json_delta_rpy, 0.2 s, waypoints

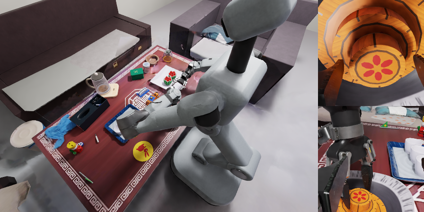R 319 -92 213, -3 99 -10, 99 5 13, 67. L 291 29 62, 23 -13 -96, 50 87 0, 62. Camera -49 535 1035, 36 -43 -83, -76 -65 0

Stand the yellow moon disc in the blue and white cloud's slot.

{"right": {"position": {"x": 0.0, "y": 0.0, "z": -0.1}, "grip": 0.68}, "left": {"position": {"x": -3.4, "y": 0.7, "z": 6.9}, "rotation": {"roll": -0.1, "pitch": 0.0, "yaw": -0.1}, "grip": 0.63}}
